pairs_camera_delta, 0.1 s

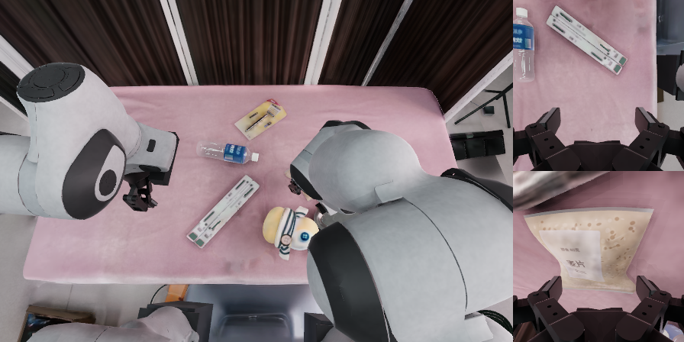R 161 11 912, -15 -16 98, -84 54 -4, 85. L -218 28 601, 2 39 92, -10 92 -39, 85. Camera 873, -1 -40 -92

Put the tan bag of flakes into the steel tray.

R: position x=+3 y=+0 z=+15 rotation rx=+0.2 ry=+0.1 rz=-0.5
